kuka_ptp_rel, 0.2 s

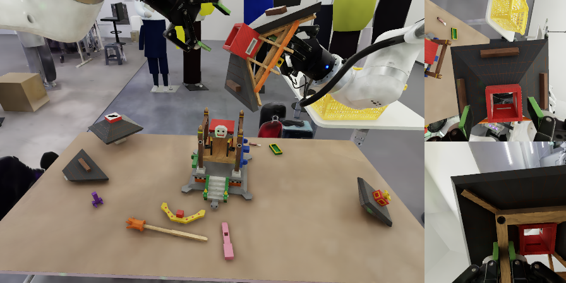R joints 1 3 2 -124 113 69 -18, 495 -119 473, -12 86 50, -26 46 -85, 15. L joints -33 -21 0 -117 -43 139 -40, 467 18 480, 33 -76 -56, 32 -46 83, 82. Camera -101 18 577, 82 1 -57, 3 -100 2

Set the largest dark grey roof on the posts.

R: GRIP(0.5)
L: PTP_REL {A1 -0.48, A2 -0.29, A3 -0.17, A4 -0.39, A5 -0.41, A6 1.26, A7 1.49}
L: GRIP(82.1)
